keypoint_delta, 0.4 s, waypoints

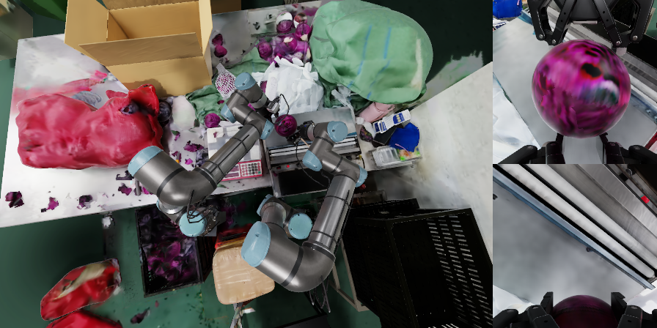R 225 954 373, -33 89 32, -69 1 -73, 70. L 142 958 438, 51 84 -17, -53 15 -83, 40. Camera 1198, -1 98 22, 100 1 0

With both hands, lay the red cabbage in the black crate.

R469485466530497502514503534 L500486497490497489502495467
